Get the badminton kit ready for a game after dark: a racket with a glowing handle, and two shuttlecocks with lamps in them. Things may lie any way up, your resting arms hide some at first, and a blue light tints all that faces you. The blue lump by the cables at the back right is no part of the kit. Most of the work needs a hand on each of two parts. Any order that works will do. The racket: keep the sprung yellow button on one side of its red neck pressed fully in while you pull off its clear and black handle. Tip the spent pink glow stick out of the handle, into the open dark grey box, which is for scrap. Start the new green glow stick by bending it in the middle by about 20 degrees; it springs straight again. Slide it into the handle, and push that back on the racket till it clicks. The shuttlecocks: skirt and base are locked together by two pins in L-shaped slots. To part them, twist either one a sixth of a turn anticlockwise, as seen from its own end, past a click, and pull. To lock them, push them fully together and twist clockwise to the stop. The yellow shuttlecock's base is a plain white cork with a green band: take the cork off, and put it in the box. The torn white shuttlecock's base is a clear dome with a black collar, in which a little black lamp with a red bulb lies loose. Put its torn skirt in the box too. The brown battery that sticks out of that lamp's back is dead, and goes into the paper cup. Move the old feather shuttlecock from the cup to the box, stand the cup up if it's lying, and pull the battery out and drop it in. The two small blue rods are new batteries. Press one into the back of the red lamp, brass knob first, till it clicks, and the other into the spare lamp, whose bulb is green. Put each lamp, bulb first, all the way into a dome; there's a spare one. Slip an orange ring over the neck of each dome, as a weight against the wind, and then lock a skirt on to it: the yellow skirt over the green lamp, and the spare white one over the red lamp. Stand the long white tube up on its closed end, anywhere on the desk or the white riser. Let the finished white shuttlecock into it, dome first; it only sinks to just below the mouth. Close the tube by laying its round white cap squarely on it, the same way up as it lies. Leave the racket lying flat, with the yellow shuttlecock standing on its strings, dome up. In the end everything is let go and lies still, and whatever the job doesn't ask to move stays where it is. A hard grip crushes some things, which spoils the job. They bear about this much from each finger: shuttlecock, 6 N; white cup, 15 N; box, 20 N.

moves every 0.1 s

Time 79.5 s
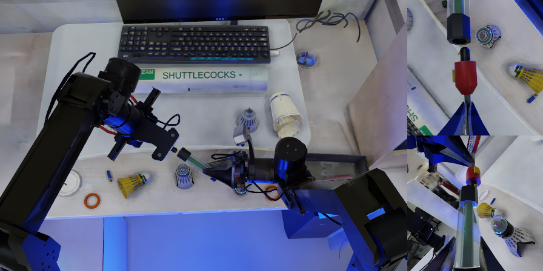C564 R496696321401508507511572569026 L467687338531594515444531423007

L498498501
L499498501
L499498501
L498498501
L499498500
L499498500
L499497501
L499498501
L499498501
L499498501
L499498501
L499498501
L499498501
L499498501
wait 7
L501498500500501500495
L503496499
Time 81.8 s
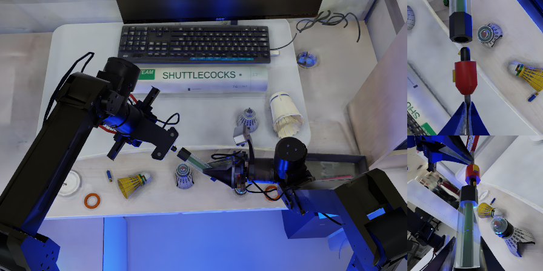C564 R496696321401508507511572569026 L467686339531594517444532423007

L504495498500502501495
L505497497499503501495
L503500498
L501503498
